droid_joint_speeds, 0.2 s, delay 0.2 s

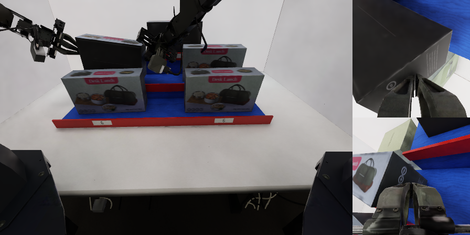R joints 35 37 -6 82 9 136, 518 129 153, 57 62 -54, 26 -76 -60, 0. L joints 30 37 -11 -59 73 -126, 528 386 180, 42 -70 -58, 25 70 -67, 0. Camera -95 5 317, 80 1 -60, 1 -100 -1

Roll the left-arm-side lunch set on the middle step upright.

[0.00, -0.30, 0.17, 0.10, -0.02, -1.50, 1.00, 0.07, -0.30, 0.18, -0.02, 0.09, 1.52, 1.00]
